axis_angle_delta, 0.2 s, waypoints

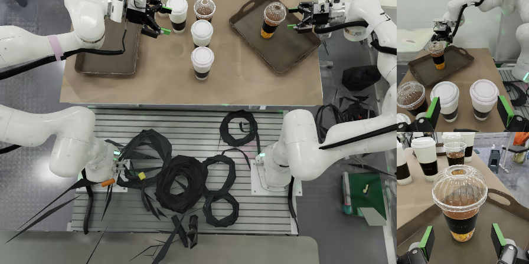R 595 -434 124, 14 93 -33, 99 -15 0, 83. L 431 68 297, -1 -94 -34, -100 1 0, 83. Camera -202 -28 1102, 26 -1 -97, 1 -100 1

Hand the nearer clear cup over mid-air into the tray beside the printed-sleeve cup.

right position: -0.6 -3.7 7.3; rotation: -0.42 0.36 0.83 1.0; gripper: 8.3
left position: 0.0 -0.1 0.0; rotation: 0.08 0.34 0.94 0.4
